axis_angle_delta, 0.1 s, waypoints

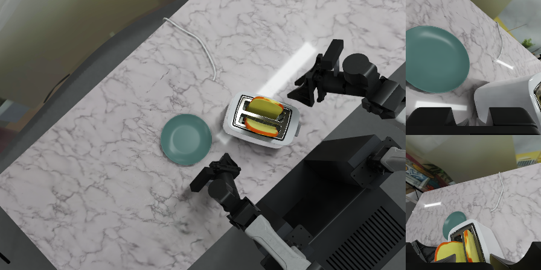R 394 -113 295, 74 44 -51, 18 -86 -49, 52. L 387 150 110, 73 -36 -58, 8 -80 60, 12. Camera 433 193 1320, 5 -3 -100, -70 -72 -1

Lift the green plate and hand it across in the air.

right position: 5.0 -0.6 -1.0; rotation: 0.53 0.81 -0.24 20.9; gripper: 4.8
left position: 2.1 3.6 -1.0; rotation: -0.91 -0.09 0.40 18.0; gripper: 1.9
